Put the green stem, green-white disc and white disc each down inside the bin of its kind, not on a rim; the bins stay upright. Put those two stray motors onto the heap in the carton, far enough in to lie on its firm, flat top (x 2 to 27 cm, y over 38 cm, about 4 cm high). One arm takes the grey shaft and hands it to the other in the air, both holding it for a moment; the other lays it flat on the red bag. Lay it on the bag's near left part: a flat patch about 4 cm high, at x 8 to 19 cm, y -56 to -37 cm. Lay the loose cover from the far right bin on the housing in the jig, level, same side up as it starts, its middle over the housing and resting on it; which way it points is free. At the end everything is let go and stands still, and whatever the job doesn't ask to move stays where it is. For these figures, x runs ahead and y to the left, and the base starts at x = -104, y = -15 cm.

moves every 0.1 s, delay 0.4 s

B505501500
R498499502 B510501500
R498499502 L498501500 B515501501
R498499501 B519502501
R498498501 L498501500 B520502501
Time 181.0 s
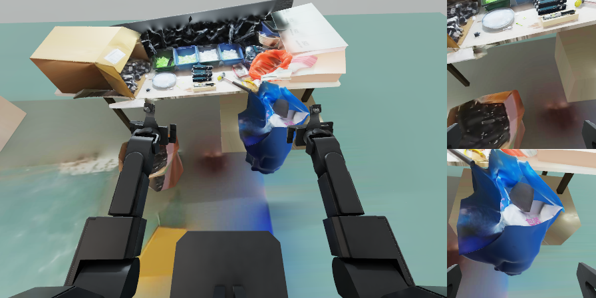C561 R577631348508554584599485500099e584606231 L441629348492552585599515500099e434607231

R498499502 B520502501
R499499501 B520502501
B520503501
B520503501
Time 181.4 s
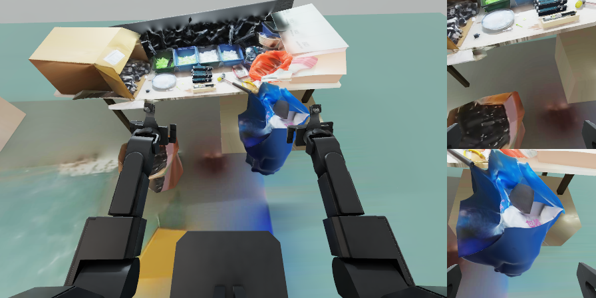C560 R578630352507554584599485501099e586605235 L442628351491552585599515501099e436606233

B521503501
B521503501
B521502501
B520502502
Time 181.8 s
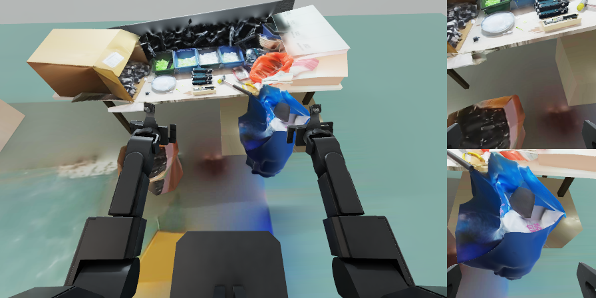C560 R577628354507554584599485501099e585603236 L441626352491552585599515501099e436604234

B520502502
B520503501
B520503501
B520503501
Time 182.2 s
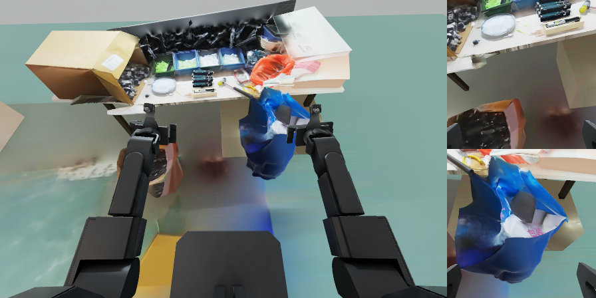C561 R575635349508554584599485500099e582611232 L440633349492552585599515500099e432611232

B520503502
B520503502
B521502502
B521502501
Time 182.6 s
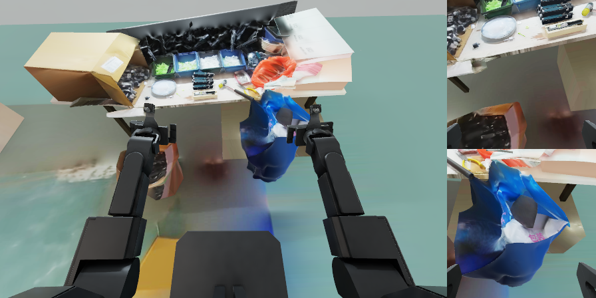C560 R573627346509554584599485499099e578602229 L437625348493552585599515499099e429603230

B521502501
B521503501
B520503501
B520503502
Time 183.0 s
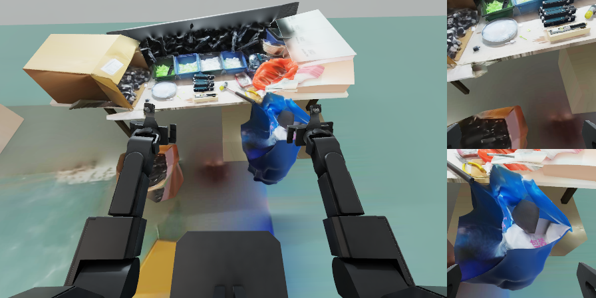C560 R575628351508554584599485500099e581603233 L439626351492552585599515500099e432603233

B520503502
B520502502
B520502501
B520502501
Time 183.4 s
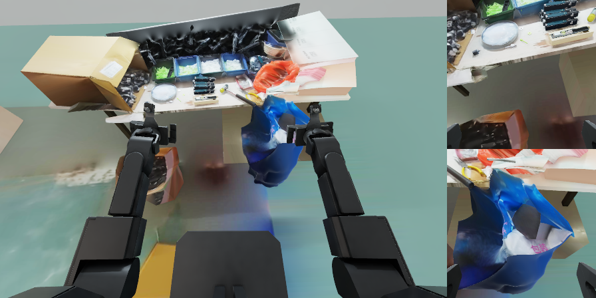C561 R574628352508554584599485500099e581603235 L438626352492552585599515500099e431604234

B520503501
B520503501
B520503502
B521503502
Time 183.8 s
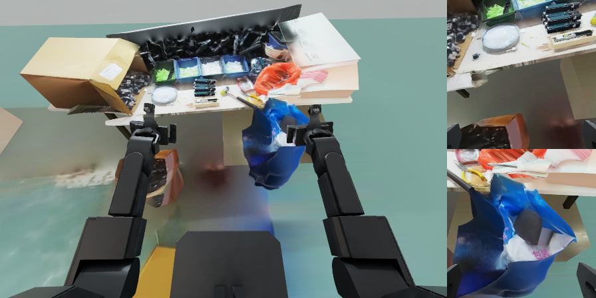C560 R575631352509554584599485499099e581606234 L440629354493552585599515499099e431607236

B521503502
B521502501
B521502501
B520502501
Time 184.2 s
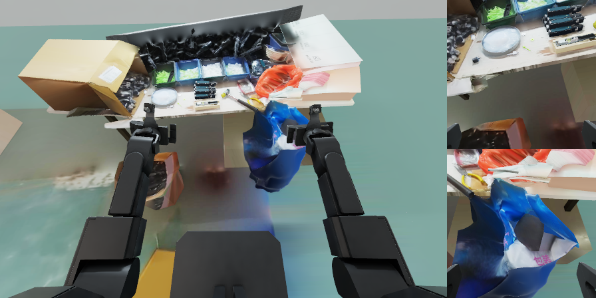C560 R575633349508554584599485500099e582608232 L439631349492552585599515500099e432609231

B520503501
B520503502
B520503502
B520503502
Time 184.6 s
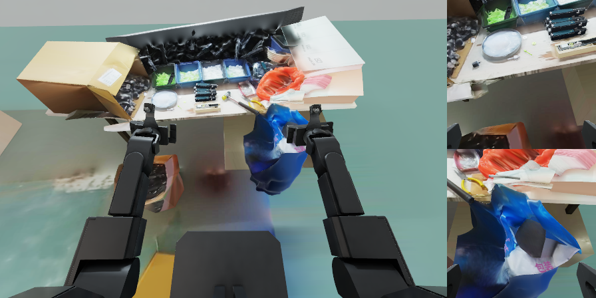C560 R575630348508554584599485500099e582606231 L439628349493552585599515500099e432606231

B520502501
B520502501
B521502501
B521503502
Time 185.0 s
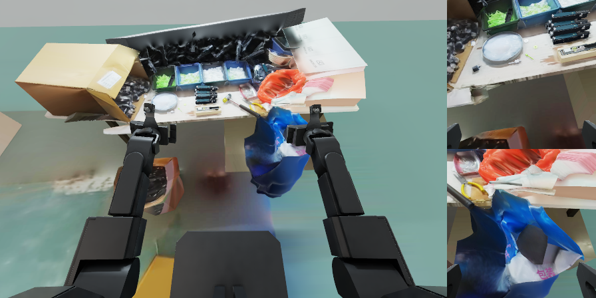C561 R574626348507554584599485501099e581602231 L438624347492552585599515501099e432602229

B521503502
B521503501
B520503501
B520502501
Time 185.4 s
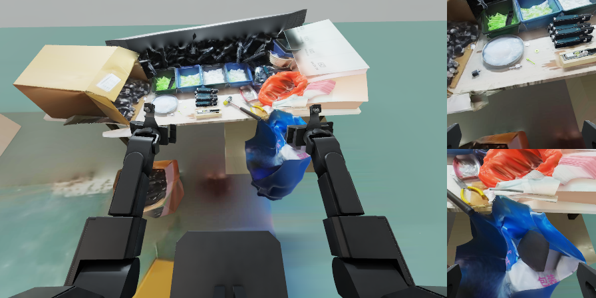C560 R575631351508554584599485500099e581606234 L439629352493552585599515500099e431607234

B520502502
B520502502
B520503502
B520503501
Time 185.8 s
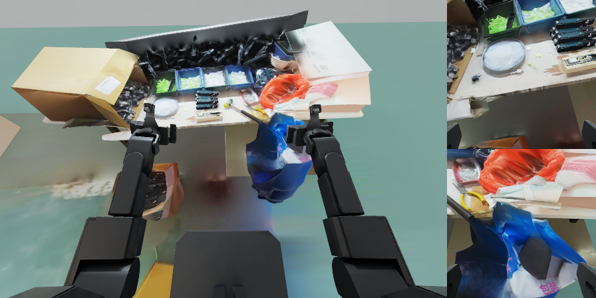C560 R578632350509554584599485499099e583608232 L442630352493552585599515499099e433608234

B520503501
B520503501
B521502501
B521502502
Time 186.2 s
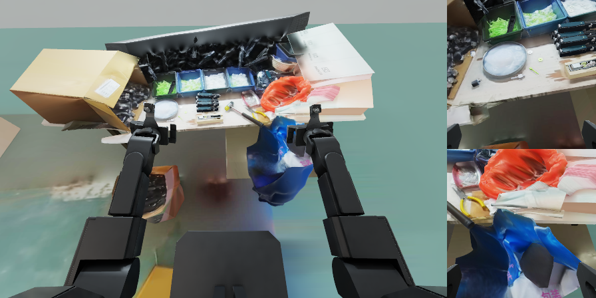C560 R575632351509554584599485499099e581607233 L439630352493552585599515500099e432608234

B521502502
B521503502
B520503501
B520503501
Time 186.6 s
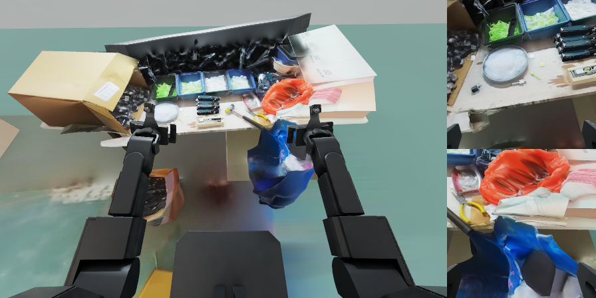C560 R574630355508554584599485500099e580605238 L438628355492552585599515500099e431605237

B520503501
B520502502
B520502502
B520502502
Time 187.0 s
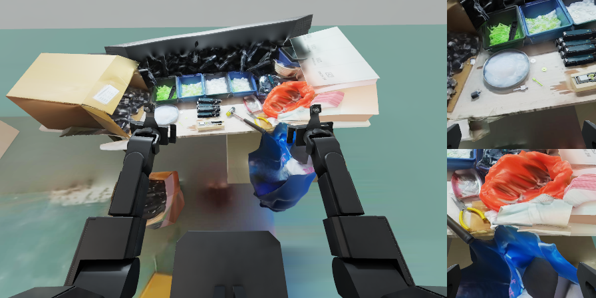C561 R577632350508554584599485500099e584607233 L441630350492552585599515500099e435607232

B520503501
B520503501
B521503501
B521503501
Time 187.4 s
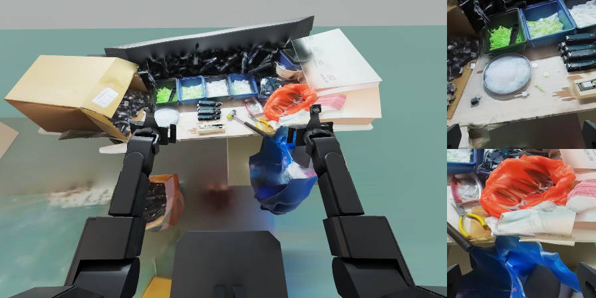C560 R575632349509554584599485500099e581607232 L439630350493552585599515500099e431608232

B521502502
B521502502
B520502502
B520503501
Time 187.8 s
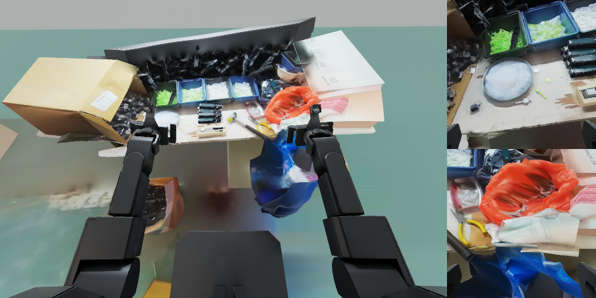C560 R577629353508554584599485500099e583605235 L441627353493552585599515500099e434605235

B520503501
B520503501
B520503502
B520502502
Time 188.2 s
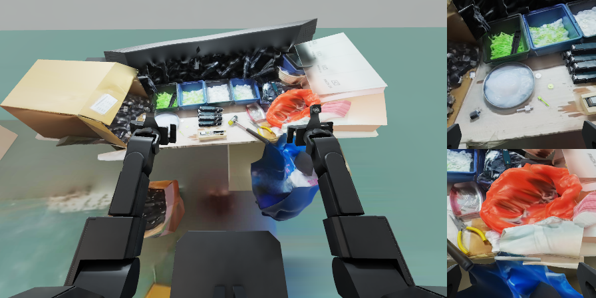C560 R574630350508554584599485500099e580606233 L438628351493552585599515500099e430606233

B520502501
B520502501
B521503501
B521503502
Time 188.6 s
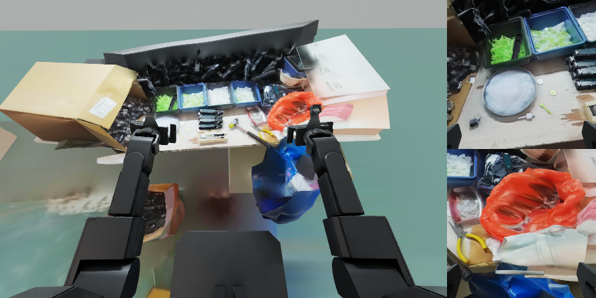C560 R578635351509554584599485499099e584610234 L442633352493552585599515499099e434611234

B521503502
B521503502
B520502501
B520502501
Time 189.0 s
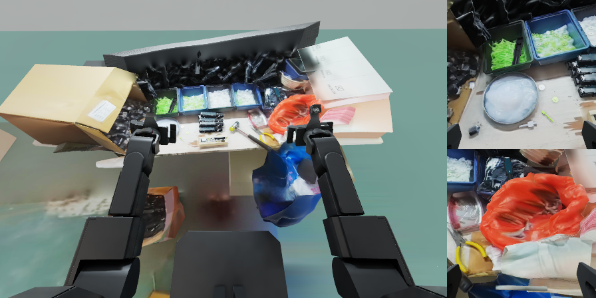C560 R572631354508554584599485500099e579606236 L436629354492552585599515500099e429607236

B520502501
B520503502
B520503502
B520503502
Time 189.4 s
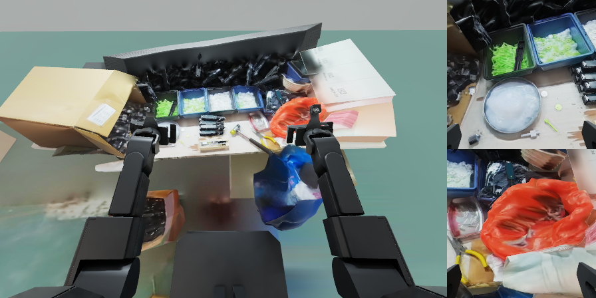C560 R576630354508554584599485501099e584605237 L440628354492552585599515501099e434605236

B521503501
B521502501
B521502501
B516502501
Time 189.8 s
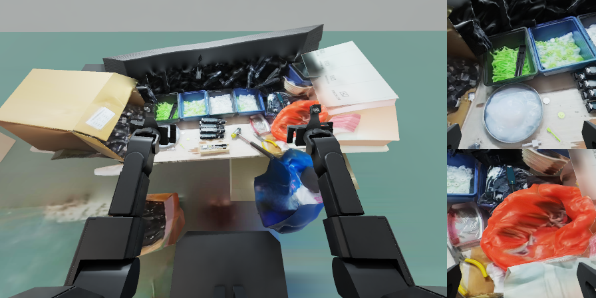C560 R572630352507554584599485501099e580606234 L436628351491552585599515501099e431606233

B510502501
B506501501
hold
hold
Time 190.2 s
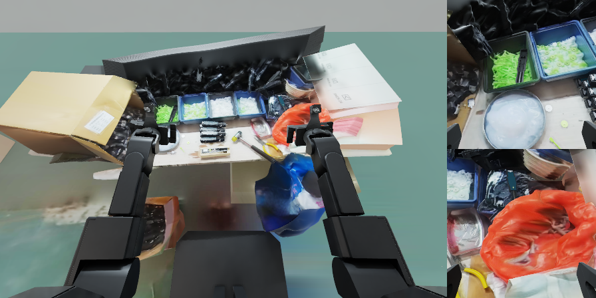C560 R572633355508554584599485500099e579608237 L436631355492552585599515500099e429609237

hold
hold
B505499502
B508496504
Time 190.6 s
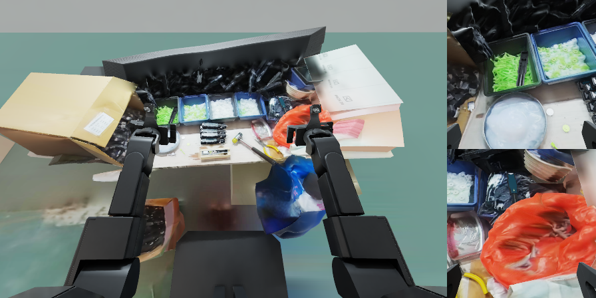C560 R577631350509554584599485499099e583606233 L441629351493552585599515499099e433606234

B512494506
B515492507
B516491508
B517491508
B517491508
B517490508
B514492506
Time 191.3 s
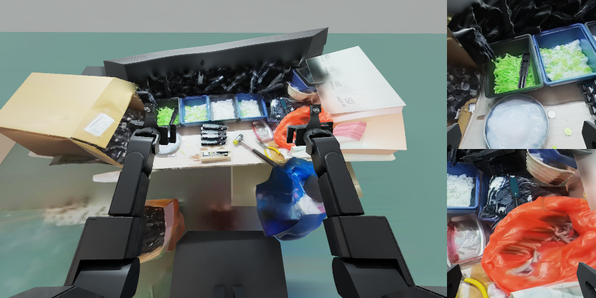C560 R574628350509554584599485499099e580604233 L438626352493552585599515499099e430604234

B511495505
B508498503
hold
hold
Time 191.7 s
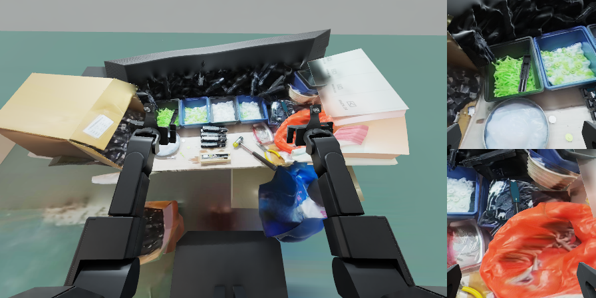C560 R573630350508554584599485500099e579606232 L437628350492552585599515500099e429606232

hold
B504495506
B507492505
B509491504
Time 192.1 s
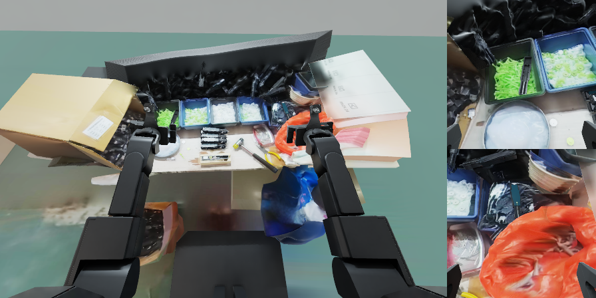C560 R573629349508554584599485500099e580604231 L437627349492552585599515500099e430605231

B509491502
B506493500
B504496500
hold
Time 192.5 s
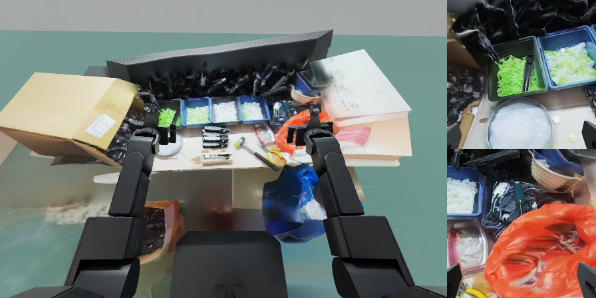C560 R573629349508554584599485500099e580604232 L437627349492552585599515500099e431605232

hold
hold
R500504510497500501500 L502503496497500499494
R501508520493499501500 L503506492494500498494
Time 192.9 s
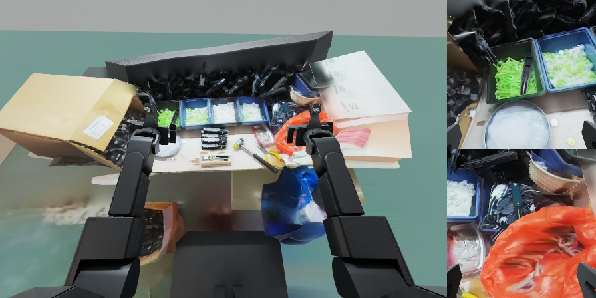C560 R573629349508554584599485500099e580604233 L437627349492552585599515500099e430605231

R502510533491499502487 L504506489492501498483
R502510539490499502487 L506504488491501497487
R503513535490499501494 L505504488492500497494
R504516533489499501492 L505506486492500497488
R505519532488499502491 L506508484490501496487
R506516533489500502495 L505508485491501497493
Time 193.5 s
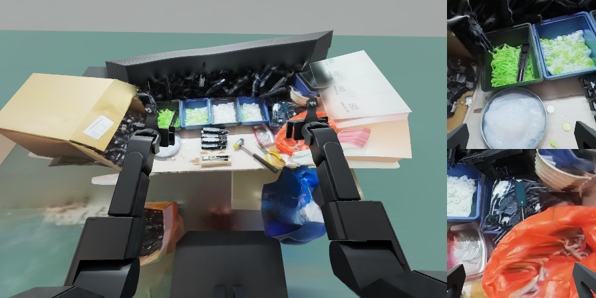C560 R573632357506561579599487503089e580603241 L438630346493561579599513499083e430605231

R507515533488500501491 L503506486492500497487
R505518533487499501491 L504508484491500497487
R504518530488499502500 L504507485491500497493
R504516525489500502500 L507509483489500496488
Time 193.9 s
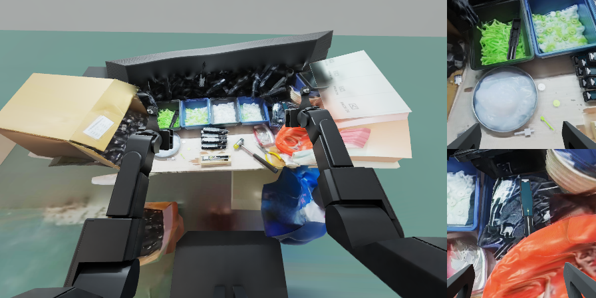C560 R572636370502572570599491506076e580596259 L440633341496572569600509496066e430605231

R503518520488500501500 L508510481487500495487
R502502518488500501491 L507506488493500496493
R499501509491500501491 L504500497
R496505503496499501500e497496511 L503500499
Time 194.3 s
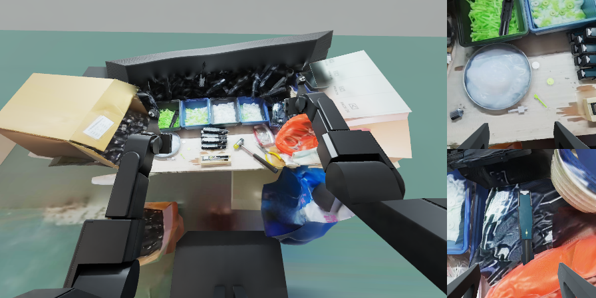C560 R574640384500580559599494509066e580583279 L441636336499582558600505495050e430605230

R496520490494499500500e499519496 L503500499e501513500
R497529493e497506505 L503502501e501512499
R499509504498500500500e496482520 L503506501e500514500
R498501503494500501500e497485518 L502506500
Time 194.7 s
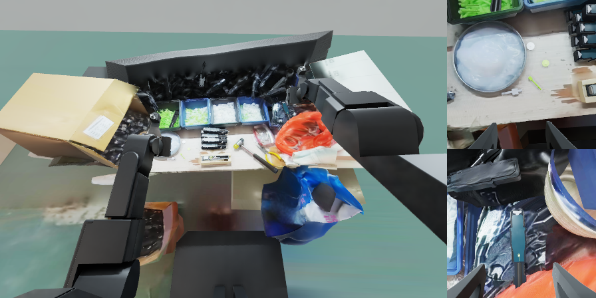C560 R576638392499587550599495510057e579565296 L442638332501587549600502495039e430605230

R497495509 L502503501
R497505505 L502501501
R497510501 L502501501
R497511501 L502501502
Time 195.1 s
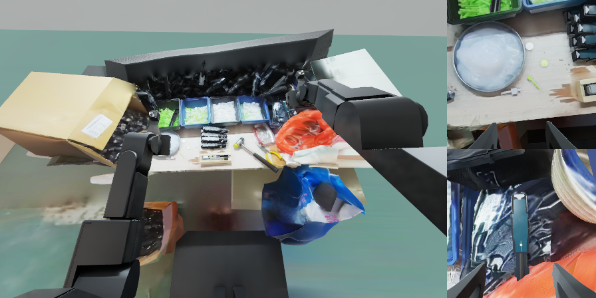C560 R578642396498588547599496510057e580564304 L444638337501587549600501495039e432608236

R497512501
R497512501
R497511501
R497505503498500500500e499511502
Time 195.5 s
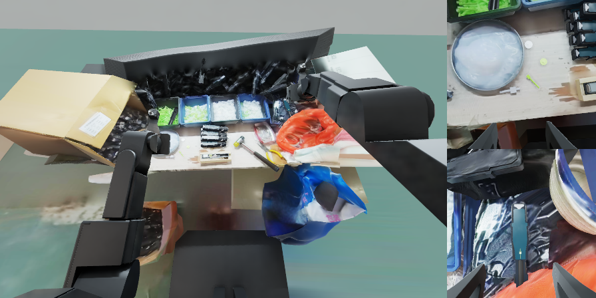C560 R579639393498588548599497510057e581560301 L445635332502587549600501494039e432607232

R497506503e499511502 L500500502
R497498509 L500499503
R497498509 L500499504
R497501508 L499499504e492510505
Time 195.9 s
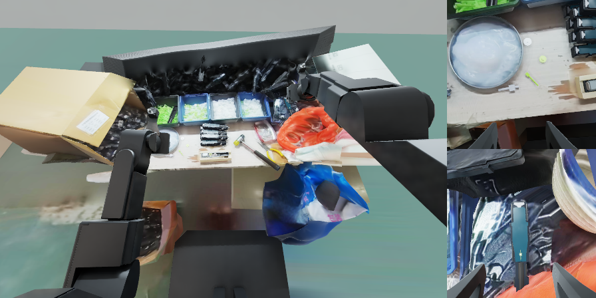C560 R578637394498589546599497510057e581558303 L446631332502588548600501495039e433605232

R497499507500499501500 L499496505e491510506
R498500507 L498496505502501502500
R500505505 L501497505
R501496508 L502499504
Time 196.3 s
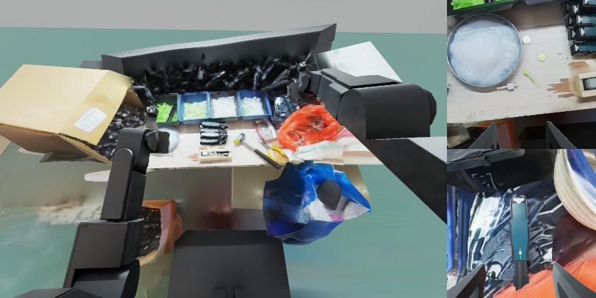C560 R574634391498590544599497511057e577556300 L442628328502588548600499497039e429604229

R501496508 L500498505
R501499506 L500497504
R500500504498500500500 L500495505
R501507500 L500496505e489509507
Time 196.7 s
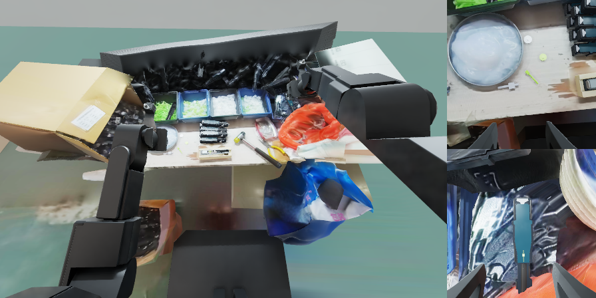C560 R578633398497590544599497513057e582556307 L447625333501588548600500497039e434603235

R500506504 L499498505503501500500e487509506
R500503505e500508502 L499500504502502501500
R500507502e500510501 L500500503
R500506503 L501498504
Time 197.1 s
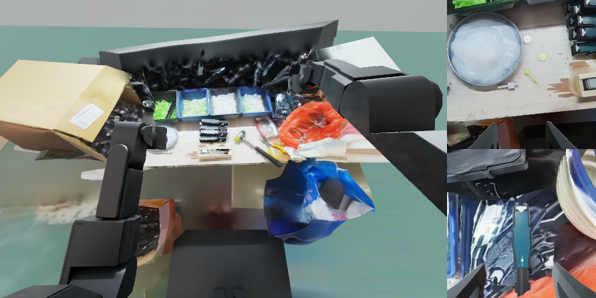C560 R578628400497590543599497513057e582553308 L447622333501588548600500498039e433603235

R500498506500500501500 L501497504
R500498506 L501497504
R501499507 L500496505e487507508
R502499505500501500500 L500497504e485506508
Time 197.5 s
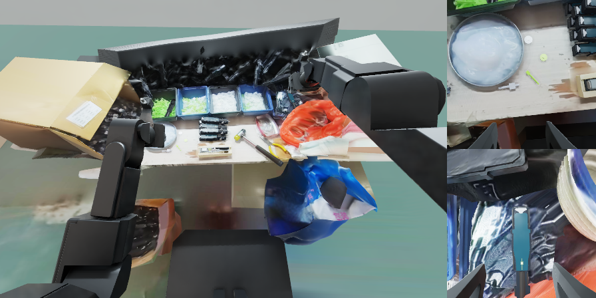C560 R576630397497590543599497512057e580554305 L444622331502588548600500496039e427605235

R501502505e500506503 L498498503502502502500
R500509504e500504504 L502499503
R502504500498500500495 L503501501
R502502502498500500495 L502500502
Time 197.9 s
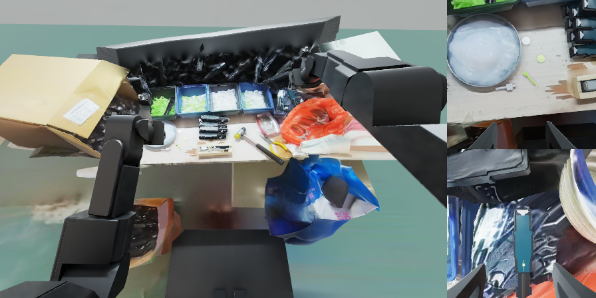C560 R575624396497591541599498511057e578552303 L443618331502588548600501495039e424604236

R502504504 L502500501e485505508
R502499505e502505502 L502500502e482504508
R502505502e502509501 L498503501
R502507502 L501505499
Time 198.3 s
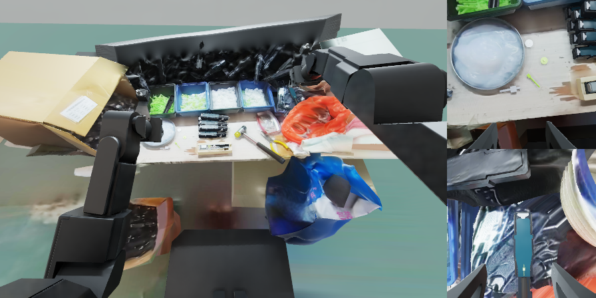C560 R577621399497591541599499511054e581549306 L445613333502587549600501495039e424601239

R502507502 L503502500
R503496504499500500500 L502500500e485501508
R503496504 L502499500e481499509
R502496507
